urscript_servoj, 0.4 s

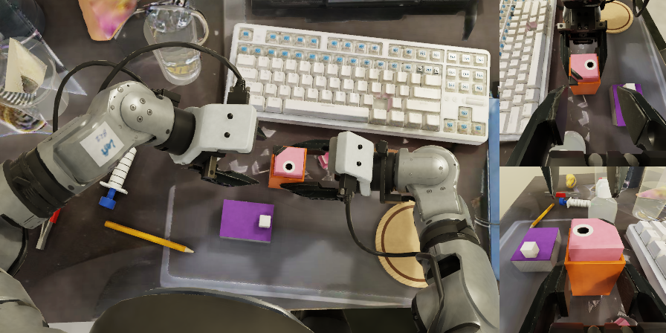R joints -42 -23 37 60 30 -35 75, 266 -32 38, -2 95 -30, 100 2 0, 42. L joints -47 52 -41 -12 -27 34 -53, 258 16 96, 0 -77 -64, -100 0 0, 51. Camera 100 0 729, 23 3 -97, 14 -99 0
servoj([-0.7329, -0.4055, 0.6374, 1.0514, 0.5174, -0.6034, 1.3177]) # right
rq_move(120) # right
servoj([-0.8178, 0.9086, -0.7224, -0.2035, -0.4664, 0.5862, -0.9190]) # left
rq_move(93) # left

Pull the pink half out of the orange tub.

rq_move(255) # right
servoj([-0.8428, 0.8749, -0.6948, -0.1738, -0.4768, 0.5802, -0.9291]) # left
rq_move(88) # left
